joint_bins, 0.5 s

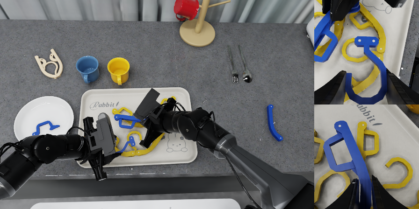R joints 39 85 -60 19 32 -32, 298 -32 74, 37 51 -78, 84 -55 5, 13. L joints -32 72 -48 -42 41 70, 216 61 89, 26 -58 -77, -96 -26 -13, 46. Camera 12 -16 745, 45 -7 -89, -5 -100 6

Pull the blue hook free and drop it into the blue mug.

103 128 128 181 167 37 0 134 131 93 180 146 148 6
